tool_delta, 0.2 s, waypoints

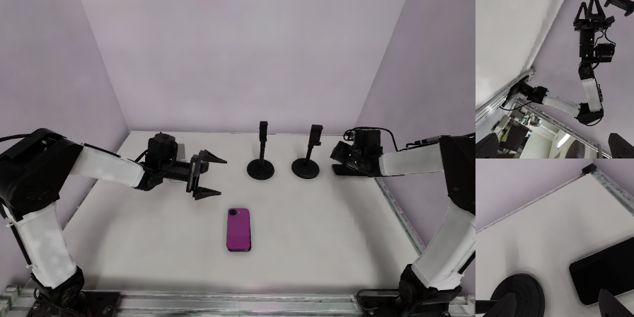R 396 543 649, 10 54 84, 89 33 -32, 70. L -50 490 475, 98 18 -5, 18 -86 48, 94. Camera 661, 0 66 75, 100 -1 0

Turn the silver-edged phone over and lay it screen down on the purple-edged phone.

R506514502475494517501 L500500500500500500499
